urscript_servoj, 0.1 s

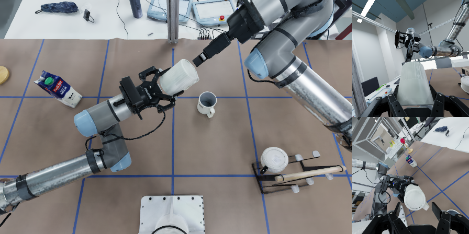R joints 60 -47 89 -43 160 42, 514 -86 400, -20 69 -69, 71 -38 -59, 87. L joints -28 -126 -82 -191 -81 -6, 493 -22 328, 49 -87 -1, -85 -47 -22, 82. Camera 192 -13 795, 35 -1 -94, -1 -100 1
servoj([1.0441, -0.8234, 1.5567, -0.7545, 2.7931, 0.7330]) # right
rq_move(1) # right
servoj([-0.4941, -2.2015, -1.4295, -3.3268, -1.4138, -0.0996]) # left
rq_move(17) # left

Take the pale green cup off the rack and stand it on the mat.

servoj([1.0510, -0.8276, 1.5605, -0.7563, 2.8001, 0.7321]) # right
rq_move(0) # right
rq_move(75) # left
